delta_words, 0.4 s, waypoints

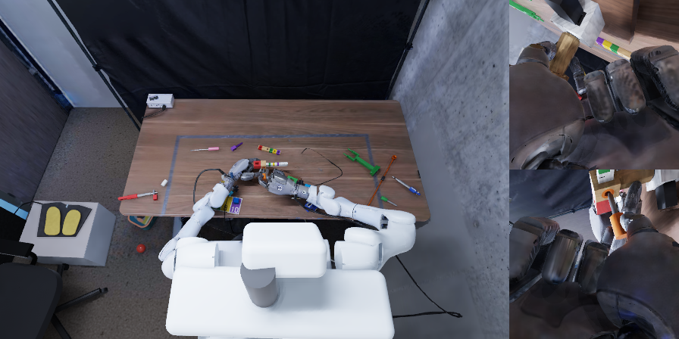R 17 1215 625, -45 44 78, 73 68 3, 14, tips -47 -154 236, -46 -176 237, -25 -147 137, -3 -149 133, 15 -155 126. L 12 1249 689, 86 50 8, -9 0 100, 19, tips -69 152 225, -70 181 226, -35 153 129, -16 156 127, 5 164 120. Camera 1321, -2 88 48, 100 2 0

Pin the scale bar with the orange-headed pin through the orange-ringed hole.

R up 1 away 3 tipaway 0 close 14t500500500i500500500 L down 1 near 1 tipaway 0 close 19t500500500r500500500
